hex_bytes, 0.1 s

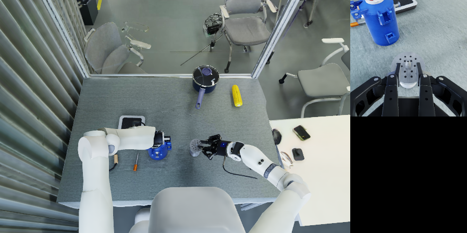R 151 1071 419, -70 61 38, 47 0 88, 29. L -79 1035 432, -3 92 39, -100 -1 -6, 47. Camera 1211, 1 88 48, 100 -1 0

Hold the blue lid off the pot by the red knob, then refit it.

800800800800800800ACA803803820800800800783
